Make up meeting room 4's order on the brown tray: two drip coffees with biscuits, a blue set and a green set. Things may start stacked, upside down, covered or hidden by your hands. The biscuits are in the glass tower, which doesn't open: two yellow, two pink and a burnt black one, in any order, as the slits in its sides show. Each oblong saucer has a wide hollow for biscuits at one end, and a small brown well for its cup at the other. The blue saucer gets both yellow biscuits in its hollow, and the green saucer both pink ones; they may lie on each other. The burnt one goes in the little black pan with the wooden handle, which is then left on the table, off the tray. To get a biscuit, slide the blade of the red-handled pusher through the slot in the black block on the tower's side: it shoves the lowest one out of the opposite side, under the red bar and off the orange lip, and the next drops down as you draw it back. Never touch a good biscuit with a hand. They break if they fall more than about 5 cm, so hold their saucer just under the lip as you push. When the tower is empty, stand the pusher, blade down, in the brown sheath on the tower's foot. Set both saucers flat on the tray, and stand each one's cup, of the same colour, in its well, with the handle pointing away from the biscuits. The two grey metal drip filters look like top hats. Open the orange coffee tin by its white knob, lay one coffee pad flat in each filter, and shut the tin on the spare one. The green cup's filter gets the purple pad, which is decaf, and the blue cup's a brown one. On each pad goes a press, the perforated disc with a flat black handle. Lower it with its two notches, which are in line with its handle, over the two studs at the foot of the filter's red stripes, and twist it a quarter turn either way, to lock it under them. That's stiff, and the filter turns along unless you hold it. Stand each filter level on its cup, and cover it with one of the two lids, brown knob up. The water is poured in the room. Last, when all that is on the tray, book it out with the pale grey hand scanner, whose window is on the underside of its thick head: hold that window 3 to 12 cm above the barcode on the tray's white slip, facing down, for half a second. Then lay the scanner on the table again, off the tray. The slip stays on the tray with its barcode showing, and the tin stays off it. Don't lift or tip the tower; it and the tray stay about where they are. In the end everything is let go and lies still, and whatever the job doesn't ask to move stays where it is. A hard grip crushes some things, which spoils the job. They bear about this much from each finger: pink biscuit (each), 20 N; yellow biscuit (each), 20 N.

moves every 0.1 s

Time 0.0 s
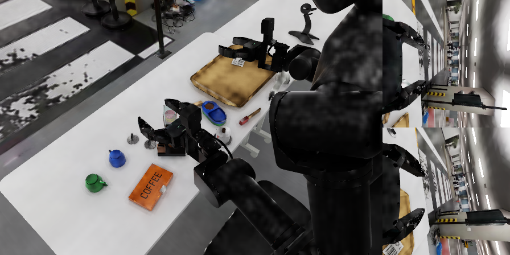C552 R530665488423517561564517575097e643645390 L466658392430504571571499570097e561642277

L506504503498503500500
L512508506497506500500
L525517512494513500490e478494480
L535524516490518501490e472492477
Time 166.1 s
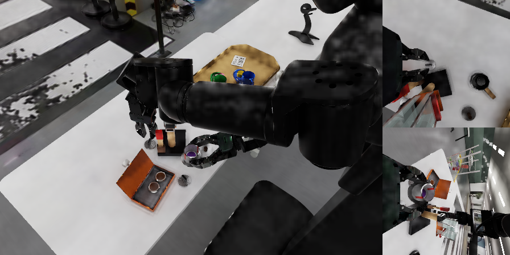C552 R497705377408539493492500600056e629647412 L458719407501600504596500473025e492603350

L501521498500499501500
L500517498
L500511498
L499505499500500500475
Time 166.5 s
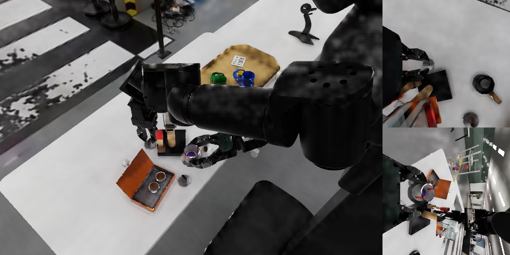C552 R497705377408539493492500600056e629647412 L458724407501600504597500474021e496608352

L500503499500500500475
L500501500500500500484
L500500501500500500495
L500500501500500500495
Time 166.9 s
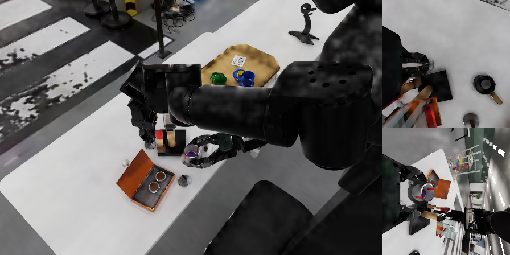C552 R497705377408539493492500600056e629647412 L458725407501600504597500474006e496608352

L500500500500500500494
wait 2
L500499500
L500497500
L500493500
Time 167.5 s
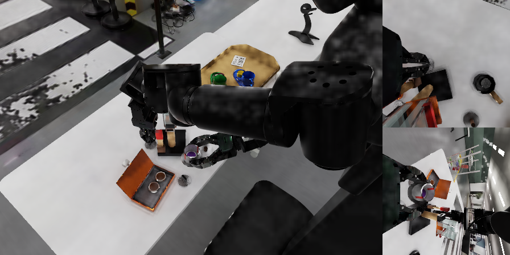C552 R497705377408539493492500600056e629647412 L459724406501600503597500474006e495607351

L499489501
L497483501500501500494
L497479500500503500494
L494469493501507500494
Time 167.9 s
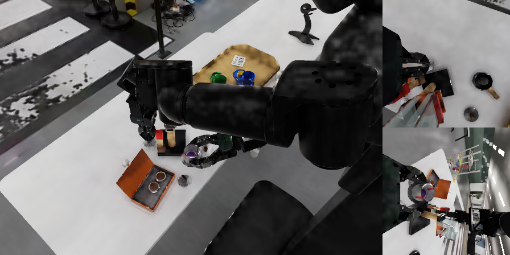C552 R497705377408539493492500600056e629647412 L458718405501600503596499471006e489602347

L493461487501510500494e468472466
L491452479501513501494e466465458
L499447479502516499494
L503447472501518500494
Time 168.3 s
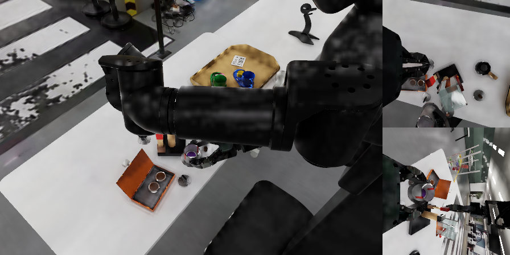C552 R497705377408539493492500600056e629647412 L456700395502600503588500453006e477588330

L508451467500517501494
L523461466500518500494
L532467468501518500494
L545478477500518499494
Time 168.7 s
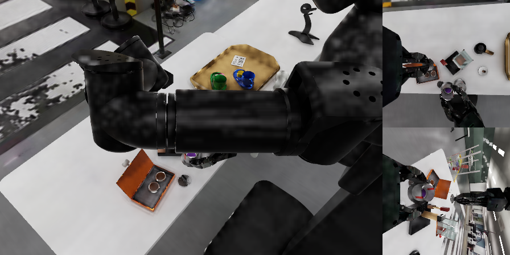C552 R497705377408539493492500600056e629647412 L466686382502600502574500433006e472575314

L551485487500518500494e499492482
L550492499501516500494e500499497
L546496508501513499494
L532498512500510500494
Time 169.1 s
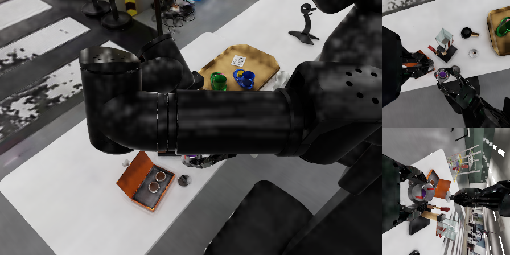C552 R497705377408539493492500600056e629647412 L484683381503600502559500419007e472573312

L520498512500507500494
L508499507501503500494
L503499503
hold
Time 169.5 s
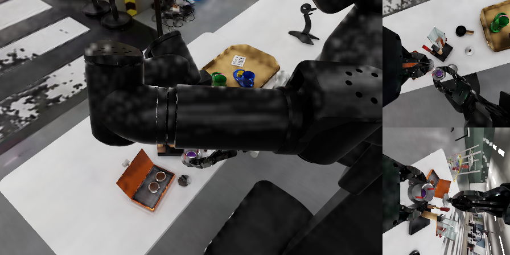C552 R497705377408539493492500600056e629647412 L487683383503600502555500417007e473573315

L500499502
L500499502
L499499502
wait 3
L502500499501500498494
L504501497502500496494
L508504493505500492494
